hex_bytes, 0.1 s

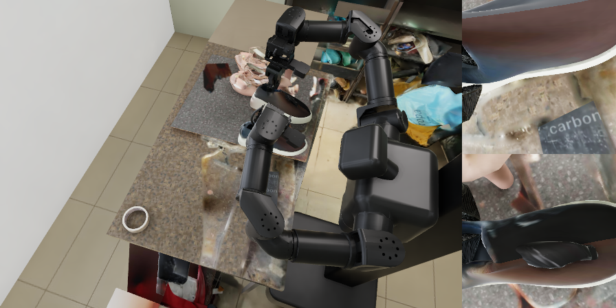R 184 959 890, 2 100 5, -55 5 -83, 14. L 106 954 640, -12 95 30, -51 21 -84, 22. Camera 1101, 0 86 51, 100 0 0

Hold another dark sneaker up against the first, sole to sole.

7F580480A8157C47C0FFF7FD7CB8217E87D6833FFF
